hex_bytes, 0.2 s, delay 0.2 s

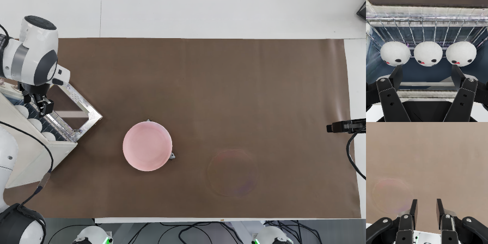R 432 560 42, -15 99 0, 99 15 4, 29. L -543 714 125, -51 67 -55, 73 0 -68, 74. Camera 879, 0 99 11, 100 0 0

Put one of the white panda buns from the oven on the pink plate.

7FA7F88067FE7FE7F5ABC7F2816808800800800285
